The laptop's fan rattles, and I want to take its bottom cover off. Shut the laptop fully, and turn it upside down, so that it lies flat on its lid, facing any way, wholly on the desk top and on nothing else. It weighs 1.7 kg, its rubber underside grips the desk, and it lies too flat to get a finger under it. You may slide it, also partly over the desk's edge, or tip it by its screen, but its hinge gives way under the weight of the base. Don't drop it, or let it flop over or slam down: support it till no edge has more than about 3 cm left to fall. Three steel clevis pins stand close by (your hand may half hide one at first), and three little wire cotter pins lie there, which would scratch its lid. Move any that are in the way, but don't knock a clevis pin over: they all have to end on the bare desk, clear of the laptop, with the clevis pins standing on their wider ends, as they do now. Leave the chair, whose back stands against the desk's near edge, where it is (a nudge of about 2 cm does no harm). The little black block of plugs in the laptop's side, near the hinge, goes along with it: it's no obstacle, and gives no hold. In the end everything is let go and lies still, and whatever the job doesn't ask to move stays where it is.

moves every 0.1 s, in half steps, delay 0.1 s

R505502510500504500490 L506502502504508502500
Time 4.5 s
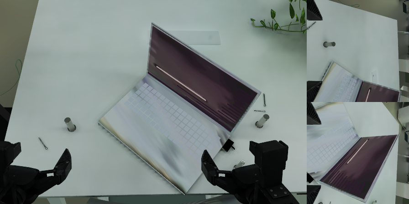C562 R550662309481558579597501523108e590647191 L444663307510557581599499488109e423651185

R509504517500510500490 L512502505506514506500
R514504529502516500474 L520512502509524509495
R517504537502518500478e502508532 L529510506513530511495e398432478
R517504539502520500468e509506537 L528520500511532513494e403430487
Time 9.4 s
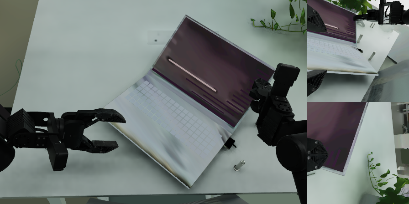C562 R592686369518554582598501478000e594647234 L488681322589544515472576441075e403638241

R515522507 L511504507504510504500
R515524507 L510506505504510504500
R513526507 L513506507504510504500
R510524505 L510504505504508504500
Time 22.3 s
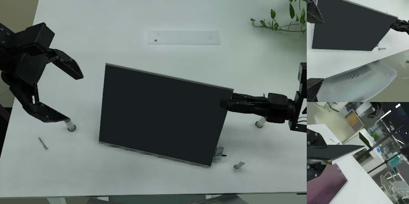C562 R554671344405520524532558575025e607632246 L464643324559580491483501401103e390609254

R501520540478524502500 L476498500
R501528544476528500513 L482500499
R497524544480528498512 L494500498e492484499
R495524542482528497516 L502500496e494482500
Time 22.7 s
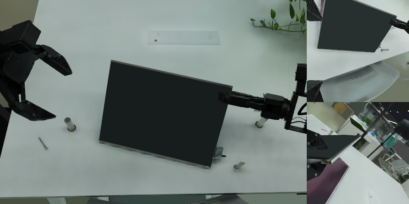C562 R555678352412527538545568558026e605633248 L460642324560580492484502401107e388608252

R495526540482528495511
R493530539481528493512
R493532537481526491508
R491534537481526489512
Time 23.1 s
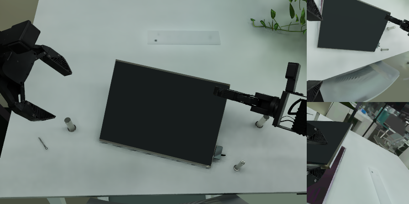C562 R556687360424540551561571536042e601636249 L459642324559580492484502401107e387606252

R491536537481526489508
R486532533485520489511 Le496484502
R486528531487516491508 Le494482502
R484526529487514491511 L494500502
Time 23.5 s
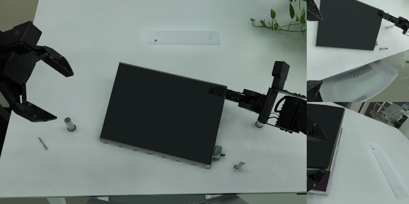C562 R556697366439555557573567514055e594638252 L460642324560580491483501401107e387605252

R484526527489514491508
R484522523489510493509
R484522521490506495506
R489518519492504495507
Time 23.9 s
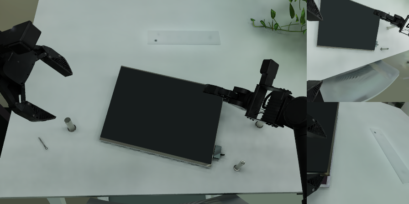C562 R556706369449566556579561500067e588638257 L460642324559580491483501401107e386604252

R495516516494504496505
R507504512
R517494507
R524488504 Le496486502
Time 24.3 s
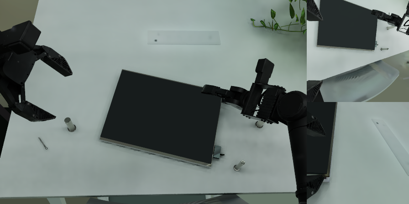C562 R557710370453570553581559495073e585636261 L459642324559580491484501401107e386604252

R528490502 Le496486502
R526476498
R525466492
R519444493
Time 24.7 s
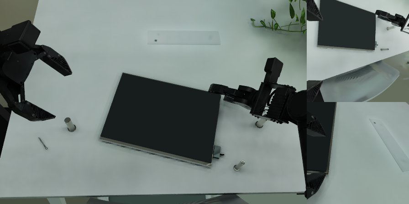C562 R562708370452569554580559496073e588635261 L459642324559580492484502401107e386603252

R515432489
R510444493
R513446491e503504492
R513440483
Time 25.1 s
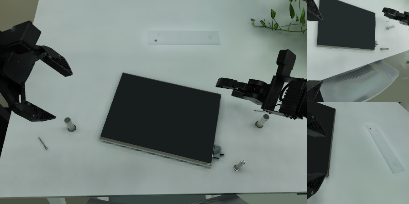C562 R565696368452569554581559496073e592635258 L460642324559580491483501401107e386603252

R511438491
R515442485500502502517
R522442474500502500517
R524438474502500502514e537490479
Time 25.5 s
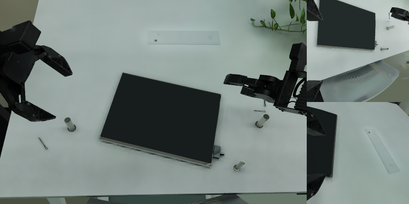C562 R569684364453570553581558495081e593636256 L459642324559580491484501401107e386602252

R515462485502500502506e541486481 Le498488502
R525480482500500496514 Le498488502
R512476479498498500513
R517466483500500500510
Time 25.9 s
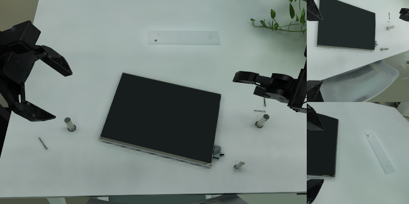C562 R572676359452570553581559495096e599634253 L459642324559580491484502401107e385601252

R515470489e533484481
R509476491e541480479
R515494487
R503498492
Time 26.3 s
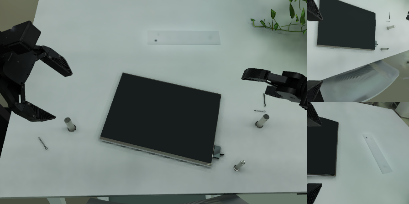C562 R575670357452569554581559495103e604632251 L459642324559580491483501401107e385601252

R502494496500500502505
R504490494500500502505e531482484
R506488494e537476481
R509498489
